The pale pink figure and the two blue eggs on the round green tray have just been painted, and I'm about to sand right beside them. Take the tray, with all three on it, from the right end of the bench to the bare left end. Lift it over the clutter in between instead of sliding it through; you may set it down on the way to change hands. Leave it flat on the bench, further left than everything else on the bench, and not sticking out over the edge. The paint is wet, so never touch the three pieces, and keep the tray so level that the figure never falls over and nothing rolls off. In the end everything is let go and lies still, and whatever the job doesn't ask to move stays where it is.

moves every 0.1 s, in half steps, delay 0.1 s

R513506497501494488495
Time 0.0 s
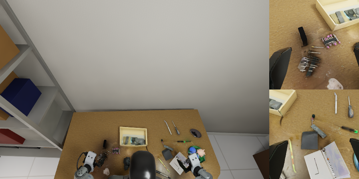C549 R582731305466559574592503539082e583728241 L448735309535558574591498458082e447733248

R527514492502486476495
R544522490502480459489
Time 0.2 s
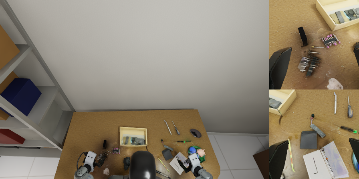C549 R584732304468560573591498541078e583728240 L448735309535558574591498458082e447733248

R550524488504474451491e493474461
R555524487503472445487e498468460
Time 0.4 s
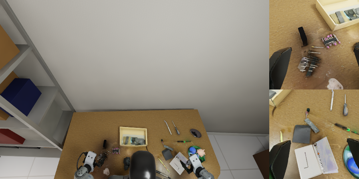C549 R589735303472565571587486547070e582726236 L448735309535558574591498458082e447733248

R554522489505470446491
R553520493508466444487
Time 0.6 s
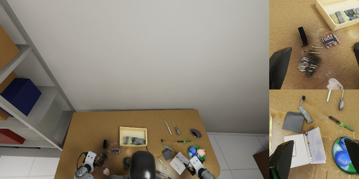C549 R593737301476568569580473554062e581724234 L448735309535558574591498458082e447733248

R561524488506468442491
R564528485503468441486e506474485
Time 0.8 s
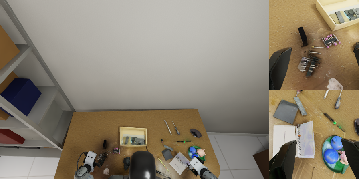C549 R600740300483571568565456562052e581723233 L448735309535558574591498458082e447733248

R564530483503468439490e508470485
R562528485503466439485
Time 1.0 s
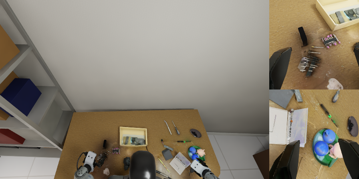C549 R606743298490574567551446567043e582721232 L448735309535558574591498458082e447733248

R561526487507466440490
R564526485505466437485
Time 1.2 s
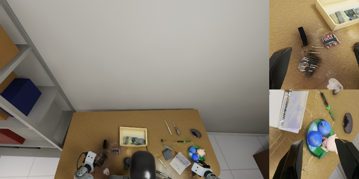C549 R610745297495574568538439569036e583720232 L448735309535558574591498458082e447733248

R566528484504466437490
R560526484502468443488
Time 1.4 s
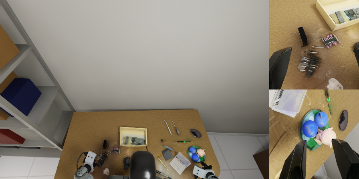C549 R615749296502573568519433571027e584721234 L448735309535558574591498458082e447733248

R555524485501472449492
R544526488501478457491
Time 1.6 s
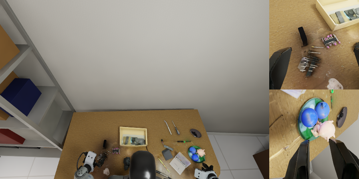C549 R620751295508572569502430572021e585721236 L448735309535558574591498458082e447733248

R539528491501482463495
R530538497501486473495
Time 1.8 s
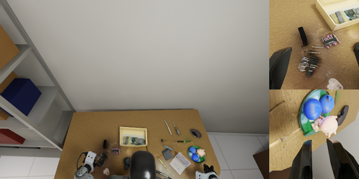C549 R623754295511570571490430571016e586722238 L448735309535558574591498458082e447733248

R524548502501490482500
R516546510501494490500
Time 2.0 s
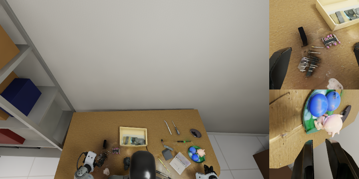C549 R626758295513569571483430570014e586723240 L448735309535558574591498458082e447733248

R510546511499498496500
R506526508
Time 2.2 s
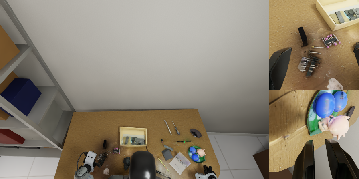C549 R626763296513569571482431570014e586724242 L448735309535558574591498458082e447733248

R503508505
R501496502
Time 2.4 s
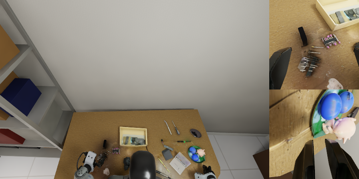C549 R626765296513570570482432571014e586725242 L448735309535558574591498458082e447733248

R501494504
R503492505
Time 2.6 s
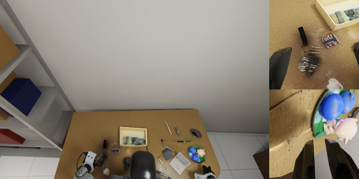C549 R626765296513570570482432571014e586725242 L448735309535558574591498458082e447733248

R503492505
R501492504
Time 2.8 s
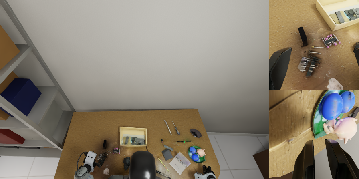C549 R627765296514569571482432571014e586725242 L448735309535558574591498458082e447733248

R501494502
R501494502
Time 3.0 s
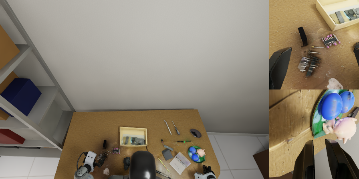C549 R627764297514569571482431571014e586725242 L448735309535558574591498458082e447733248

R500496502
hold
hold
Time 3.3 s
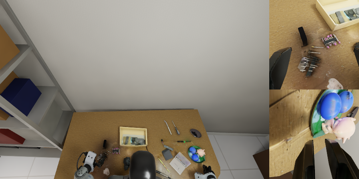C549 R627764297514569571481431570014e586725242 L448735309535558574591498458082e447733248

hold
hold
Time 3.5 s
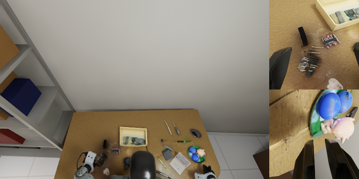C549 R626764297514569571481431570014e586725242 L448735309535558574591498458082e447733248

R504516507500502498500
R509530515501504496500
R512546519500506494500
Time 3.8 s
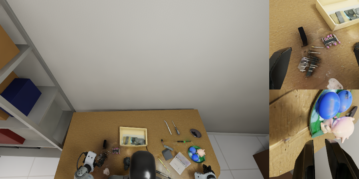C549 R627766299516567572481430569014e586726244 L448735309535558574591498458082e447733248

R512556519497508495500
R512550519497506495500
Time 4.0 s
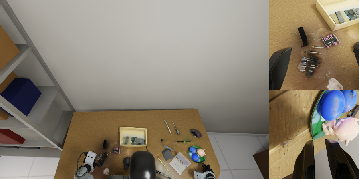C549 R628770301518567572482430569014e586727246 L448735309535558574591498458082e447733248

R510542517497504497500
R508536517
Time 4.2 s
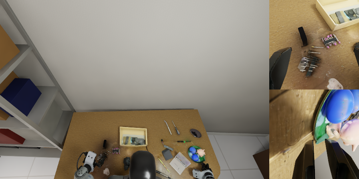C549 R629773303520567572482430569014e586728248 L448735309535558574591498458082e447733248

R506530518
R507526514496498499493
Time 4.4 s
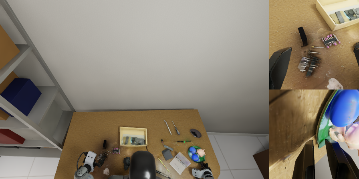C549 R630775305520567572483430569014e586728250 L448735309535558574591498458082e447733248

R503524511496498499493
R503518505494498499490
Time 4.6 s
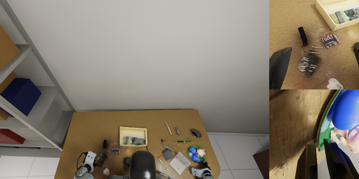C549 R630776306520567572482430570006e587728252 L448735309535558574591498458082e447733248

R500512500496498499494
R499506498
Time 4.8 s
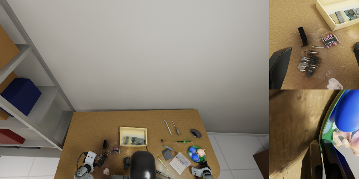C549 R631777306520567572482430570002e587728253 L448735309535558574591498458082e447733248

R499506498
R498506500
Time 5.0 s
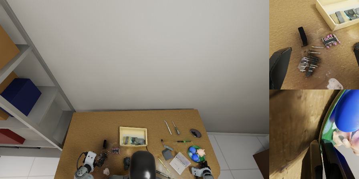C549 R631777306520567572482430570002e587728253 L448735309535558574591498458082e447733248

R498498500
R499490498
R498488500
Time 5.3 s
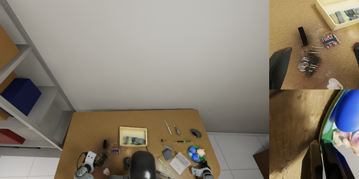C549 R630777306520568570481432571002e587728252 L448735309535558574591498458082e447733248

R498490501
R499492506
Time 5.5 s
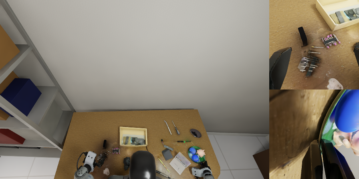C549 R630777305520569570481433572002e587728252 L448735309535558574591498458082e447733248

R499492506
R499492506
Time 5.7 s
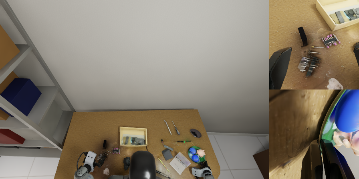C549 R630777305520569570481433572002e587728252 L448735309535558574591498458082e447733248

R499492506
R500492506
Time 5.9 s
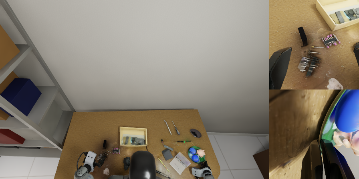C549 R630776305520569570482433572002e587728252 L448735309535558574591498458082e447733248

R500494506
R501494504
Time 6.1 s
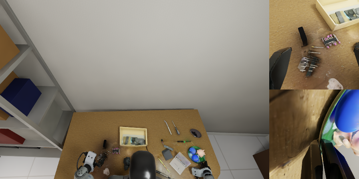C549 R630776305520569570482432571002e587728252 L448735309535558574591498458082e447733248

R501496504
R501496502
hold
